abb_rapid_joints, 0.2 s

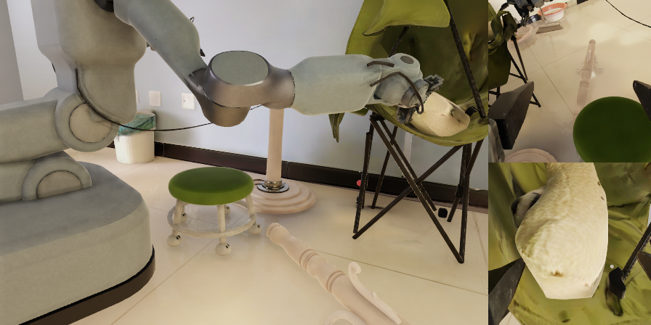R joints -46 38 35 65 -10 18 -32, 670 -573 469, 95 15 -26, 31 -46 84, 96. L joints 46 -34 -23 -109 -41 13 79, 366 100 583, -2 -96 -29, -97 8 -21, 84. Camera -324 -976 591, 62 72 -29, 76 -65 1
T_ROB_R: MoveAbsJ [-46.5,37.8,34.7,65.4,-10.1,18.3,-32.2], vmax, fine, tool0;
T_ROB_R: g_MoveTo 95.5;
T_ROB_L: MoveAbsJ [45.6,-33.8,-23.5,-108.7,-40.6,12.9,78.7], vmax, fine, tool0;
T_ROB_L: g_MoveTo 84.1;

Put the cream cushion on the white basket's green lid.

T_ROB_R: MoveAbsJ [-45.1,38.0,33.9,64.5,-10.4,18.1,-32.5], vmax, fine, tool0;
T_ROB_R: g_MoveTo 95.8;
T_ROB_L: g_MoveTo 83.6;
